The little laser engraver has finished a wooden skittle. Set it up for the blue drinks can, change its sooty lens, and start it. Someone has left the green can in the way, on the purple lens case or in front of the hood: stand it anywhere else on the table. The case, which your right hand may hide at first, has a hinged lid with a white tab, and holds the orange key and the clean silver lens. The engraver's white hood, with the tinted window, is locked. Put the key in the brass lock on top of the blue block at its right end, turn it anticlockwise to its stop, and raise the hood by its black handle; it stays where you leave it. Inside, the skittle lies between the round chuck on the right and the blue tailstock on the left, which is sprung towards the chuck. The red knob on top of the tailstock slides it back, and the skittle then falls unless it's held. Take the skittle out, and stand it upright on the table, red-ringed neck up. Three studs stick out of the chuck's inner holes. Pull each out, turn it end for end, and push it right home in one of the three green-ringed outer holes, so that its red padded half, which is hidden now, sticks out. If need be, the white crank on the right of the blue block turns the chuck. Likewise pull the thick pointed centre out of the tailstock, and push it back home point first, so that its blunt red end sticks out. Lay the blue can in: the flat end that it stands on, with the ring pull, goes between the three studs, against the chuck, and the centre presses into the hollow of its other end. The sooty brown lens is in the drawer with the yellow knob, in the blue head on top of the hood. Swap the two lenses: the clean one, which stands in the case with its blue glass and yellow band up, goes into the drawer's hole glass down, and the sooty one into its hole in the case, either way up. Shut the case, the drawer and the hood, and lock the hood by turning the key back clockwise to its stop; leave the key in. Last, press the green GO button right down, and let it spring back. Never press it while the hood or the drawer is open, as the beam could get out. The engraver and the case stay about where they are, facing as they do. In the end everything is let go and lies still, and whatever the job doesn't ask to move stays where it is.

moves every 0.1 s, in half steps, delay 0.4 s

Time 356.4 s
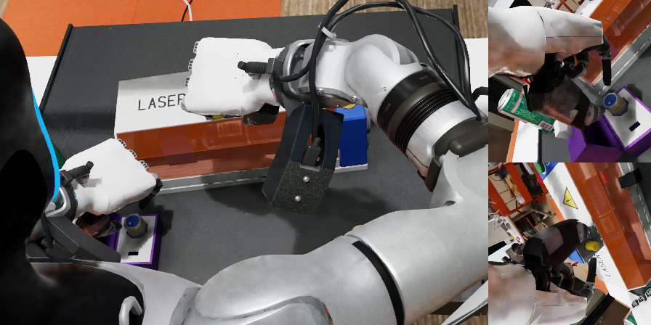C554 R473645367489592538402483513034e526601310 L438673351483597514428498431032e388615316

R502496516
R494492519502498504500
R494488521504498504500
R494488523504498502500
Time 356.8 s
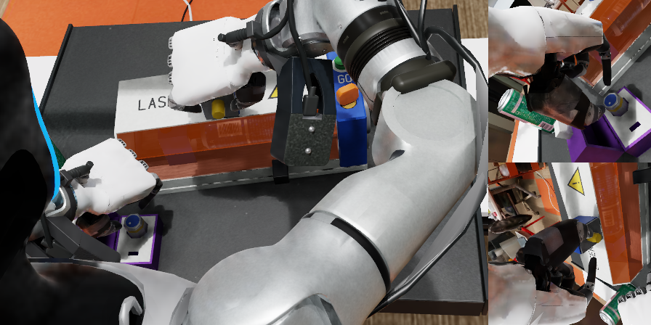C554 R472646369492594532400492497034e518598319 L438673351483597515428498431032e388615316

R494488523504498502500
R494484519
R496480517505500506500
R495476515505502506500
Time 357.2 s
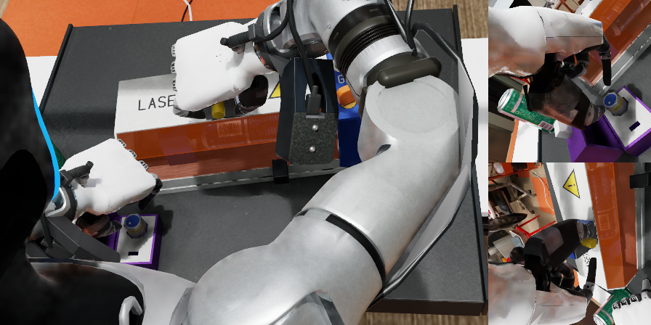C554 R471649370492595531400494494034e516598320 L438673351483598514428498431032e388615316

R495476515505502506500
R493474513505502506500
R493474513505502506500
R493478509503502506500
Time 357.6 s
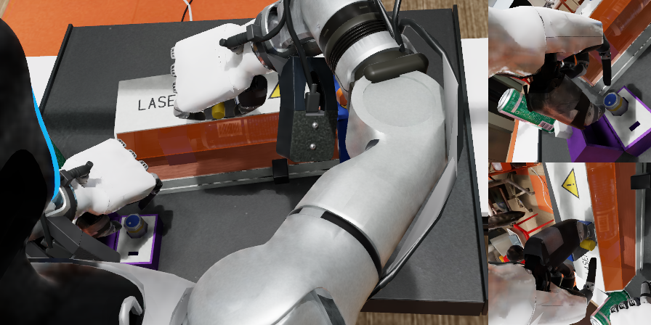C554 R471650370493595531400495493034e514598322 L438673351483597514428498431032e388615316

R495484507503502506500
R496490504
R498494504
hold
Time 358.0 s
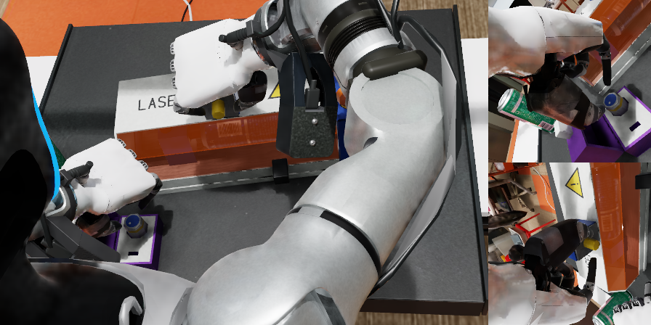C554 R471648371492594532400494493034e514597322 L438673351483597514428498431032e388615316

hold
hold
R500506502 L500506500
R500512504 L500512498
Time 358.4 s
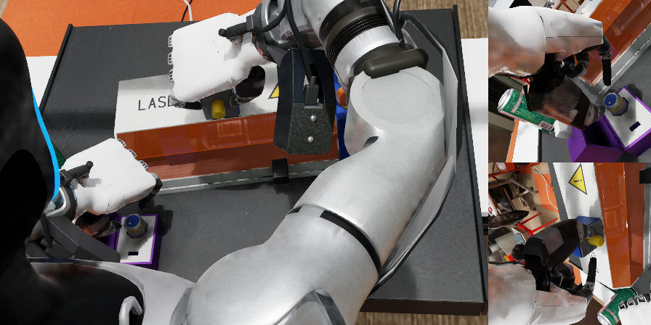C554 R470647372490594533401492494034e514597322 L438673351483597514428498431032e388615316

R500514504 L500514498
R502522504 L500518496
R504526502 L500518498
R504524502 L498516498
R504524500 L500516498
R504528500 L500518496
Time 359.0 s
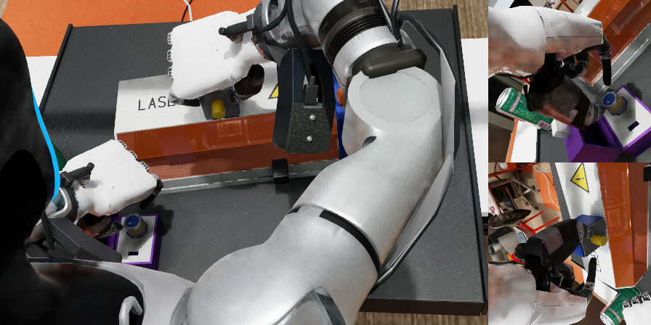C554 R470647373489593534401491494034e513597322 L438674351483598514428498430032e388616315

R502526500 L500518496
R504522498 L500512496
R506516495 L502508496
R503514494 L502504496
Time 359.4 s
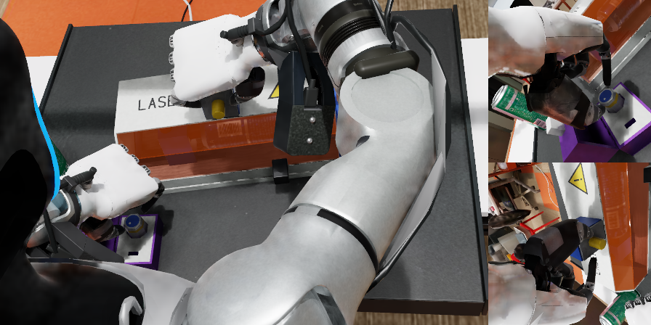C554 R470650374489593534401491494034e512598323 L438677352483598514428498430032e389617315

R503514494 L500504496
R503514494 L500504496
R504510496 L500504496
R502506498
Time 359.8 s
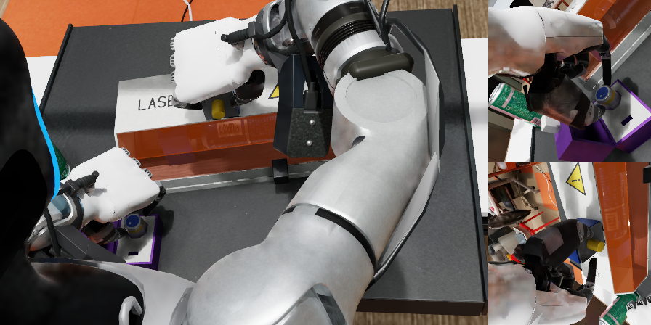C554 R470651375489593534401491494034e511599323 L438678352483598514428498430032e389617315

hold
hold
hold
hold
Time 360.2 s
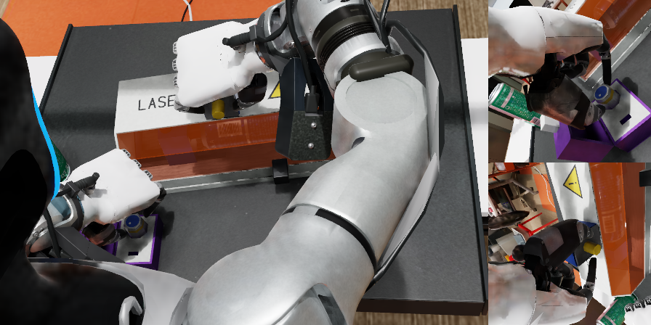C554 R470652374490594533401492494034e511599323 L438678351483598514428498431032e389618315

R500500500498500500468 L500500500500500500465
R500500500498500500468 L502500500500500500465
R500500500498500500489 L502500500500500500481
R500500500500500500489 L500500500500500500481
R500500500500500500489 L498500500500500500481
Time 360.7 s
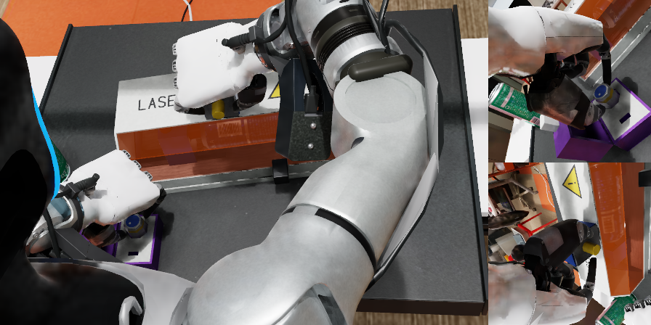C554 R470652374490594533401492494015e511599323 L438678351483597514428498431023e389618315

hold
R503500488 L498480500
R502500478 L500460500
R501498468 L506444503500498496490
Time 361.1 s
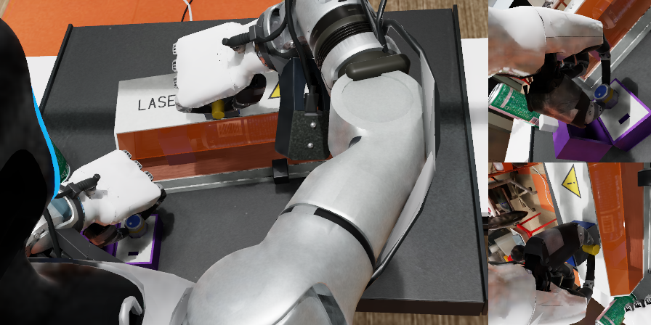C554 R470652374490594532401492494015e512599323 L438678351483597515428498431023e389617315

R500498466 L511438507501496492490
R501498468 L522432516504492481490
R501498470 L531426523505488473490
R500498478 L529436523505488473490
R500498478 L527434529505486471490
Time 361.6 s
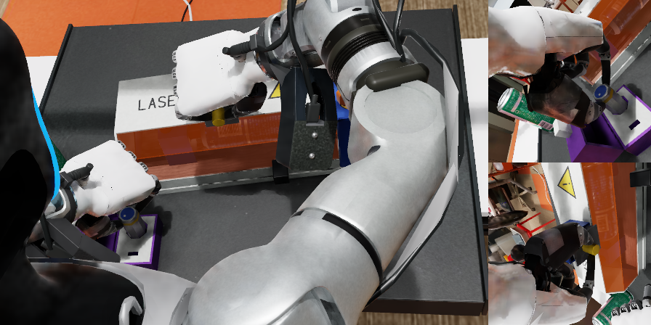C554 R470652370490594533401492494015e516600320 L438671352484598515428498430023e388614316

R501498476 L530428533507486469490
R501498476 L527434531507488471490
R500498484 L521430530511490469490
R501498492 L519422532512490463490e488504481
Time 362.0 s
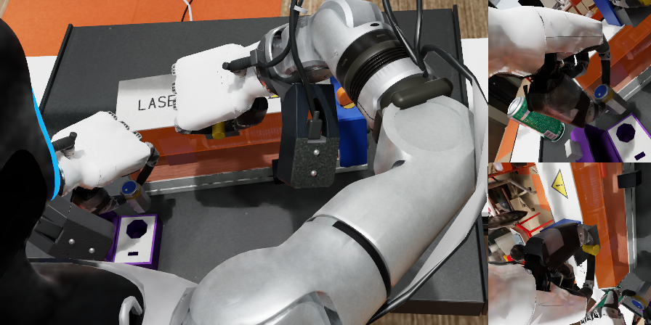C554 R470652366490594533401492494015e520601317 L443661355496599516434509426023e387612316

L515440525511494471490e490506483
L509436525515498468490
L503428526518500464490
L494426523520502458490
